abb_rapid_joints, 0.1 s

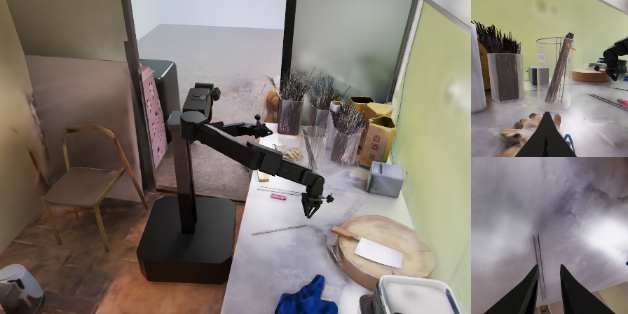R joints -86 37 115 -34 -86 12 80, 676 -498 67, -15 -38 -91, 24 -91 34, 24. L joints -3 -17 -2 109 26 -28 -5, 522 142 126, 78 -58 22, -60 -80 0, 0. Torso joints 100. Base. Camera 406 -1717 1214, -4 82 -56, 100 5 0
T_ROB_R: MoveAbsJ [-85.6,36.5,115.1,-33.8,-85.8,11.8,79.6], vmax, fine, tool0;
T_ROB_R: g_MoveTo 23.8;
T_ROB_L: MoveAbsJ [-2.6,-16.9,-1.5,109.4,26.2,-28.3,-4.8], vmax, fine, tool0;
T_ROB_L: g_MoveTo 0.0;
Set_torso [100.0];
Set_base [0.0,0.0,0.0];

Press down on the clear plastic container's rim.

T_ROB_R: MoveAbsJ [-85.9,36.5,115.1,-34.2,-85.8,11.8,79.6], vmax, fine, tool0;
T_ROB_R: g_MoveTo 24.7;
